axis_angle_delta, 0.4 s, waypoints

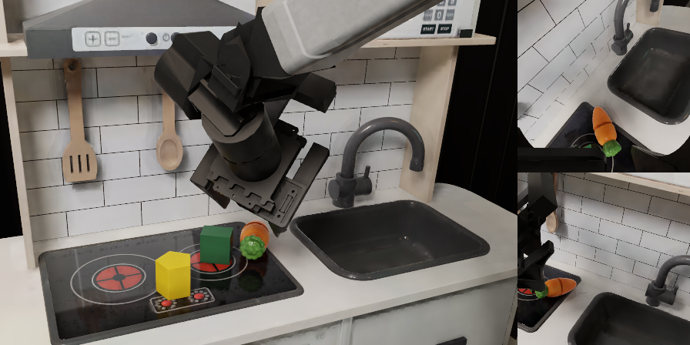R 424 97 69, 59 -49 -65, -76 -60 -23, 72. Camera -121 339 358, 85 -39 -37, -40 -92 4

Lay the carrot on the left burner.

position: 1.6 -1.1 -0.2; rotation: 0.93 -0.36 -0.01 0.2; gripper: 7.1
